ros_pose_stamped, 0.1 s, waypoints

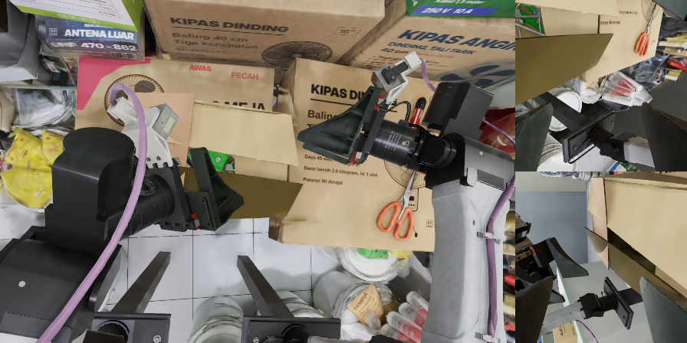R 400 -118 239, 31 88 -36, 6 -40 -92, 86. L 294 23 231, 41 -65 -64, 4 -69 72, 86. Camera 292 37 701, 10 -16 -98, 9 -98 17
right_pose: {position: {x: 0.3998, y: -0.1178, z: 0.2392}, orientation: {x: -0.823, y: 0.063, z: -0.147, w: 0.546}}
right_gripper: {position: 0.0864}
left_pose: {position: {x: 0.2940, y: 0.0233, z: 0.2315}, orientation: {x: 0.900, y: 0.101, z: 0.184, w: 0.381}}
left_gripper: {position: 0.0859}

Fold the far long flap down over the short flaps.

right_pose: {position: {x: 0.3980, y: -0.1223, z: 0.2569}, orientation: {x: -0.818, y: 0.066, z: -0.154, w: 0.551}}
right_gripper: {position: 0.0869}
left_pose: {position: {x: 0.2914, y: 0.0198, z: 0.2583}, orientation: {x: 0.885, y: 0.070, z: 0.200, w: 0.415}}
left_gripper: {position: 0.0870}
